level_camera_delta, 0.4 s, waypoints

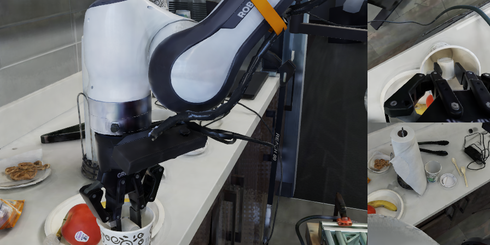R -89 405 606, 1 100 0, -74 0 -67, 33. Camera 502, 0 36 93, 100 0 0

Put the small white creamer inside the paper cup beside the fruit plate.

R501503499500500501467
